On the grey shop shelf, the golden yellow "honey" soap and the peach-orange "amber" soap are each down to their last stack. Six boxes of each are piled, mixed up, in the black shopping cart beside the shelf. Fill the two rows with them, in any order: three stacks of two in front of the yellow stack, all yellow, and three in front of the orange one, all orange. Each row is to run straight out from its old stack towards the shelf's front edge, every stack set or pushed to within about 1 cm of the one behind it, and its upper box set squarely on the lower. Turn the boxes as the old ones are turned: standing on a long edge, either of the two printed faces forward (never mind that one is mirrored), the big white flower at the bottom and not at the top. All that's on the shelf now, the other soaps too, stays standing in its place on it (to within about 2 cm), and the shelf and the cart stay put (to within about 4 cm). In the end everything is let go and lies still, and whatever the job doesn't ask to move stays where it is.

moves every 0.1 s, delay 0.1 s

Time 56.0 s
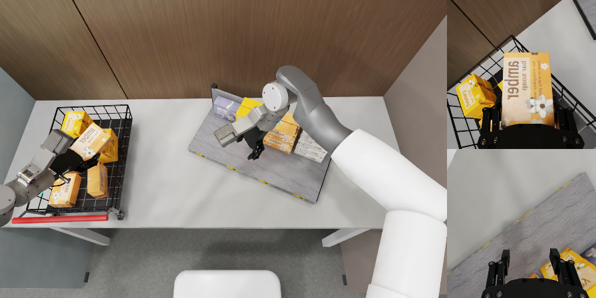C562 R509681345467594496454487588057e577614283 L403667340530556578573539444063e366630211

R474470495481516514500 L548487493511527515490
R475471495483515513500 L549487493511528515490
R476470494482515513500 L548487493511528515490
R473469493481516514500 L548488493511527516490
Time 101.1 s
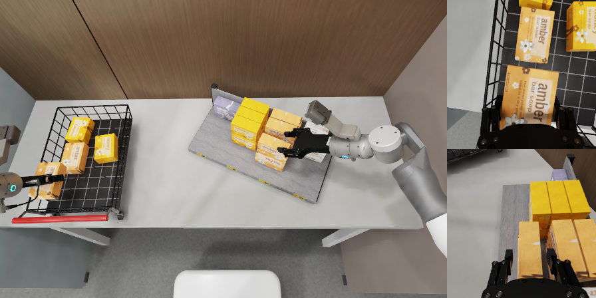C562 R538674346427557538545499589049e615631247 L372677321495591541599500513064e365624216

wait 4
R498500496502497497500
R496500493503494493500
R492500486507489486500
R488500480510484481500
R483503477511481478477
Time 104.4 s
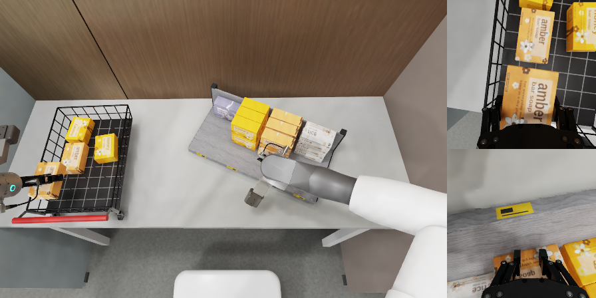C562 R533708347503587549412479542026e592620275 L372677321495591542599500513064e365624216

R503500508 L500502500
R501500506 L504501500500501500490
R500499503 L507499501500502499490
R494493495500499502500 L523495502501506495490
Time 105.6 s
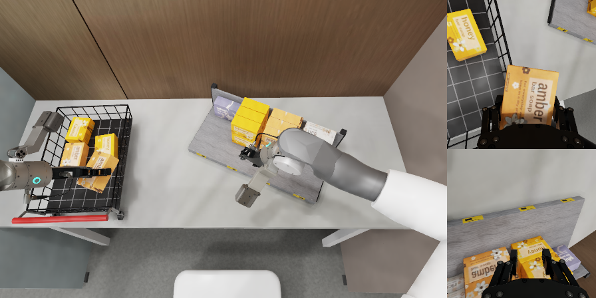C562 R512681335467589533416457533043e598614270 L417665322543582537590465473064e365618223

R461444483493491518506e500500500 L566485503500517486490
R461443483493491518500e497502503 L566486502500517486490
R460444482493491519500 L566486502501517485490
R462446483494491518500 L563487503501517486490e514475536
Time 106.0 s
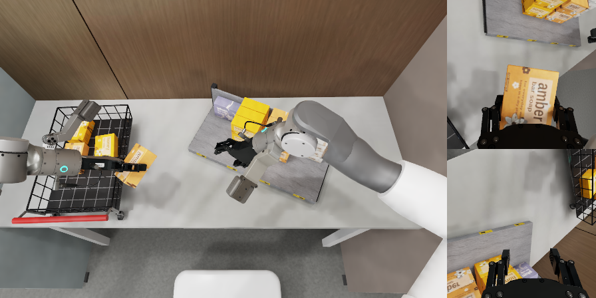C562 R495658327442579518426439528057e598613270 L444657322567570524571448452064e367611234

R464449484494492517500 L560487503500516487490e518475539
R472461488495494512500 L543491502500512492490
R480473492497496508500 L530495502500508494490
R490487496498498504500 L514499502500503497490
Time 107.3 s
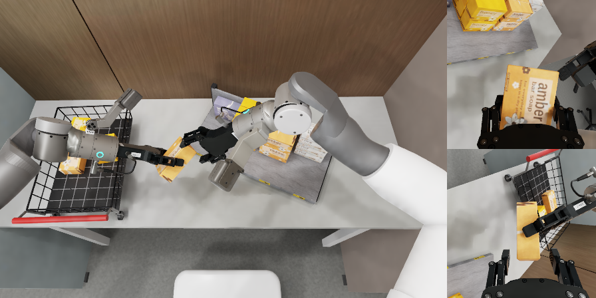C562 R477642323424565501437427527057e590612276 L468651323582556508549438438064e374604249

R480521504
R484515502
R489512500
R496505500499500500460 Le499506501
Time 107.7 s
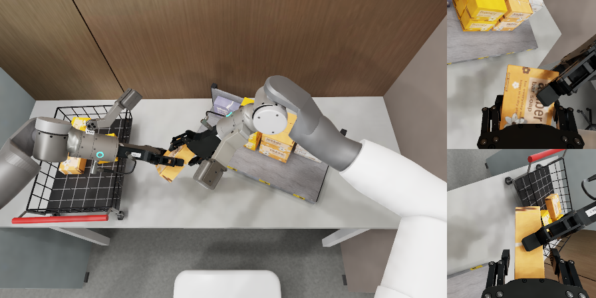C562 R470648324425566498436428528057e583615280 L468651323582556508549438439064e374604249

R499502500499500500460 Le499507501
R501500501500500500460
R500500500500500500465
R500500500500500500466
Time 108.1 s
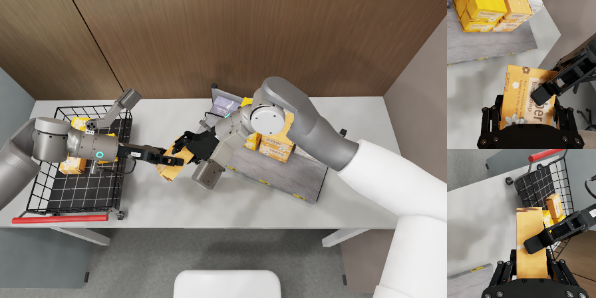C562 R469649324425566497436429528035e583615280 L468651323583556509548438439064e374605248

R500500500500500500466
L500500500500501500514
L499500500500501500510
L499500500500500500508
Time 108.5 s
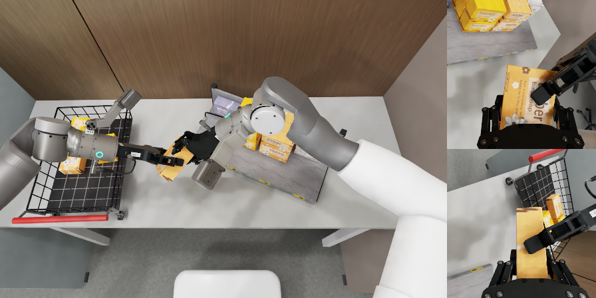C562 R469649324425566497436429528035e583615280 L468651323583556508548438438067e374605249

hold
L495497500
R501500501 L492493499
R508505502496505500490 L479489501501498502500
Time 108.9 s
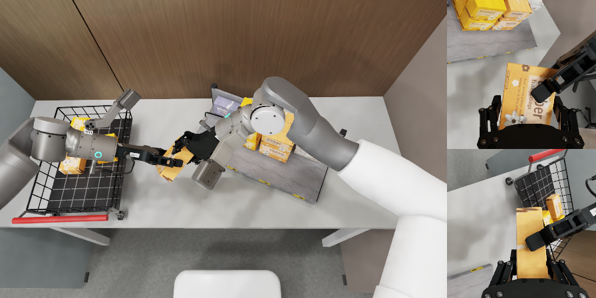C562 R469649324425566497436429528034e583615280 L467651322583556508548437438071e373606248

R516510503493510501490 L467486503501496503500
R529520504487518502490 L455494510503489506500
R537527505483523503490 L448505516504484510500
R544531506481525503490 L445516520504479514500
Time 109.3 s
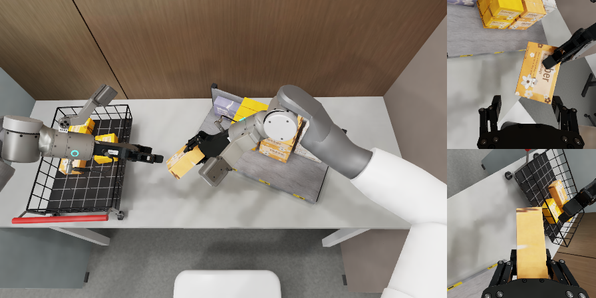C562 R478654326424564504445432549034e591618276 L452649325577562517559443442071e370607241

R544532505480526503490 L444522524504476516500
R544532506480527503490 L443525523504476516500
R544532506480527503490 L443525524505476516500
R545531506481527502490 L444529523505476516500
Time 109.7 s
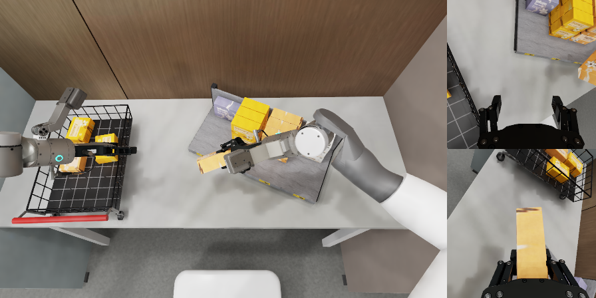C562 R496667329424563515474449582034e603624265 L429658336550575544586463464071e367610233

R545531506481527502490e520516473 L445532522504475517500
R544531505480526503490e517516474 L451540518503475517500e502495505
R543530506480527504490 L457546516503476516500e504490514
R543529508482526503490 L470542510502482513500
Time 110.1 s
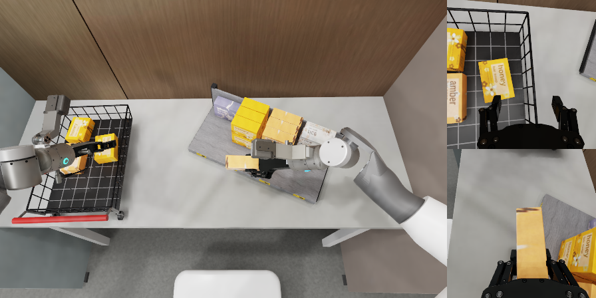C562 R515679331430566526512475596034e611629254 L407672346511578562599488498071e367611232

R541528507483524503490 L479536506501486510500
R531520505487518502490 L490523502500493506500
R522514504491513501490 L497512499499498503500
R509505502496506501490 L498503500
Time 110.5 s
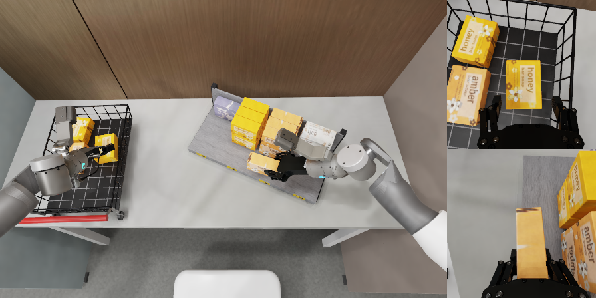C562 R529689333436570531541497591034e614631248 L399683349492577564599499514071e369609238

R503502501
hold
hold
R500503503 L499505501
R501507505 L499509503
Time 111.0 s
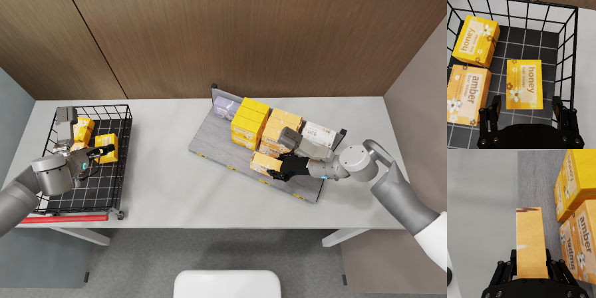C562 R531690334437571532544499590034e615631247 L399684349491577564599500514071e369609239

R502515508500501501490 L498517506
R503522509 L497523508
R503524508 L497527505
R502521505500501501490 L498526502
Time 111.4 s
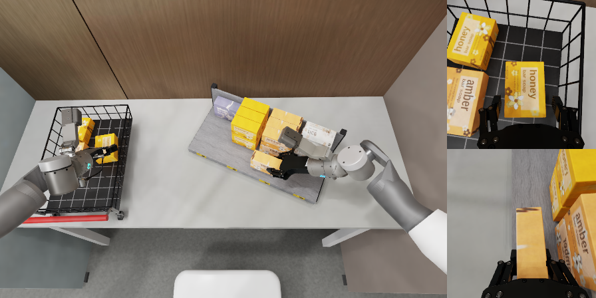C562 R531696337436570533545499589034e613633249 L399690352491576564599500514071e370609243

R500515502 L499523500
R501511500 L499520500
R499506500500500500517 L499513500500500500460e500507502
R500503500500500499517 L499507499500500500460e499506500
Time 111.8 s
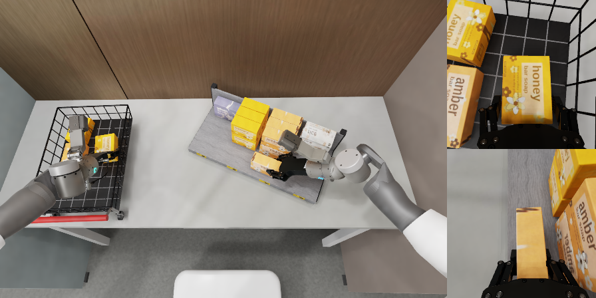C562 R532701338436569533545499589034e612635250 L399698353491577564599500514067e372610246

R500502499500500499514 L499502499500499499460
R500502499 L499500499500499500460
R500499499 L499500499500500500460
R500497499
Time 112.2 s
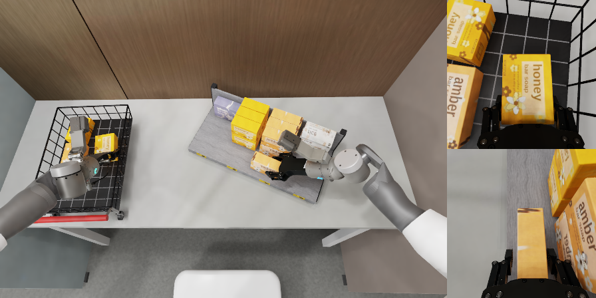C562 R532701338436569534545499589048e612635250 L398699353491576564599500514062e371611246

R500487499 L500496499
R500478499 L500491499
R499474501 L500475501
R499476501 L500460502
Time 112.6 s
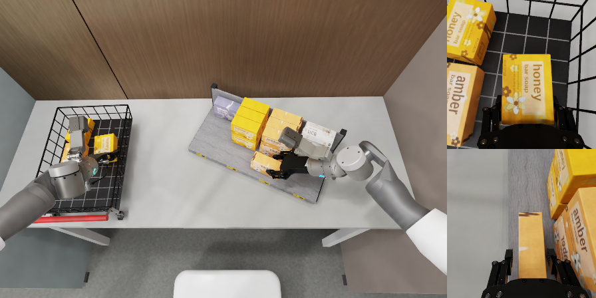C562 R532696338436570533546499589048e613634249 L398697352491577563599501514062e371611245

R500486500 L501450504
R500493500 L501449504
L501463503
L501476503
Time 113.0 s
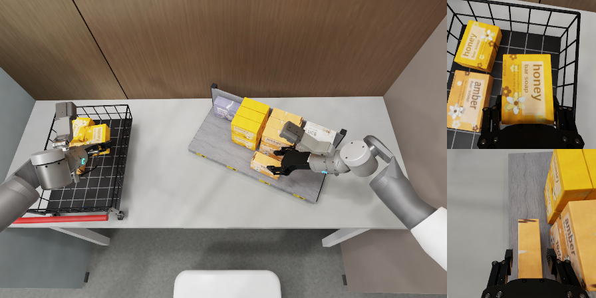C562 R532691339436569534546498589048e614632249 L398681352491577563599501514062e370609241

L500490501
L500494501
L500497501
L501498501
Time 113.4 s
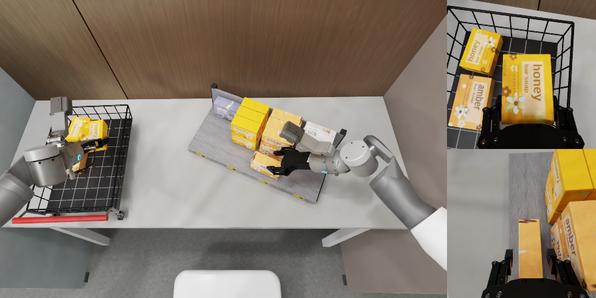C562 R532691338436569534545499589048e614632249 L398677352491577564599500514062e369608239

L501498501
L500498501
L500498501
L500498501
L501498501
L501498501
L500498501
L500498501
L500498501
R494495498503496500500 L500498501
R488489496506492500500 L500498501
R476479494513485499500 L509496497500504497490
R467471491518480498500 L517493493500508495490
R459465489521476498509 L534487487500516490490
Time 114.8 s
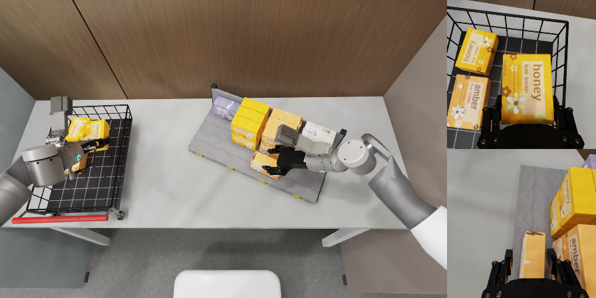C562 R525684337432566533531486594048e613631250 L401677351495577564599498510062e369609238

R458463489522475498509 L548482482500523486490
R458463488523475498506 L553479478500526484490
R458462488523475498500 L554478477500526483490
R458462488522475498500 L554479477500526483490
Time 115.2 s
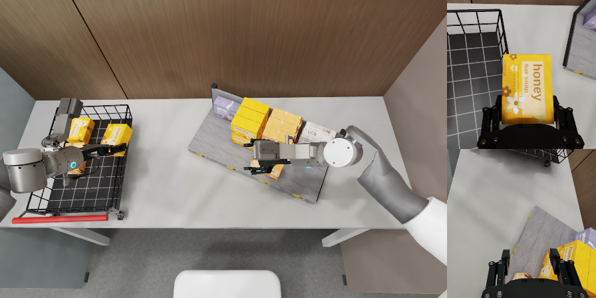C562 R509670333424559527497456590057e610629255 L420670343532575558595478477062e367611232

R458461489522475498500 L553479478500525484490
R459462491523475498500e480498524 L552480478500525484490
R459462491523475499500e477497525 L553481478500526484490
R461464491521478499500 L550484479499525485490
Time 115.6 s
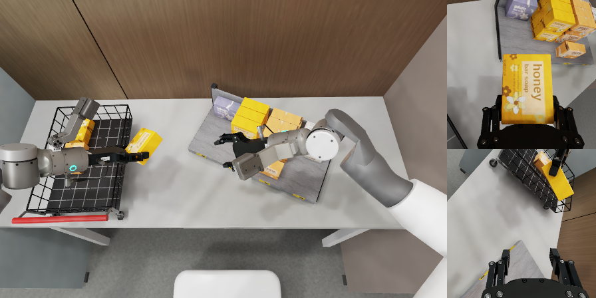C562 R492655328418555516466431564057e604626264 L443660332568562539571457445062e367611233

R465467492519480498500 L547485480499524487490
R476476494513485499500 L533491486500516491490
R485486498508491500500 L521495492500510494490
R494495501504497500500 L509499497499504497490
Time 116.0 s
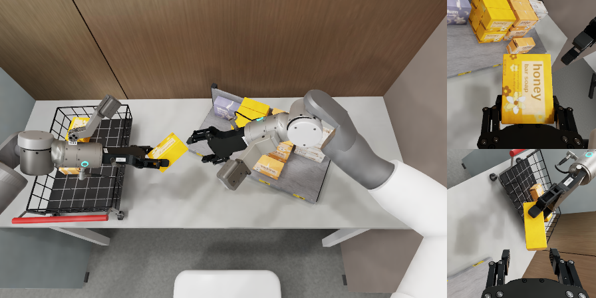C562 R480643325416554507452420536057e596623272 L459654325585549516545447428062e370607242

R498498500 L503501500
hold
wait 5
R495503502500499500500
R491506504499499499500
